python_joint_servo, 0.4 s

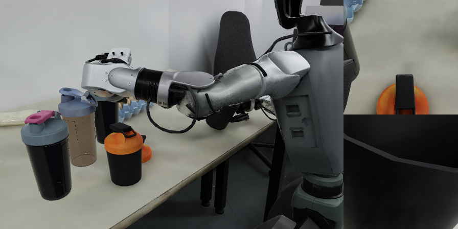R joints -19 -35 19 21 18 -47 57, 254 -64 66, 29 96 -7, 83 -21 51, 82. L joints -48 84 -17 42 -49 8 -88, 310 269 190, 44 -78 -44, -87 -50 1, 81. Camera -230 706 411, 63 -68 -37, -73 -68 0
right.servo_j([-0.323, -0.614, 0.339, 0.361, 0.307, -0.827, 0.994])
right.gripper.move(0.082)
left.servo_j([-0.840, 1.459, -0.301, 0.739, -0.861, 0.131, -1.540])
left.gripper.move(0.081)

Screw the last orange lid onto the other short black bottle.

right.servo_j([-0.338, -0.612, 0.359, 0.351, 0.385, -0.714, 1.023])
left.servo_j([-1.074, 1.346, -0.496, 0.721, -0.618, 0.254, -1.487])
left.gripper.move(0.072)
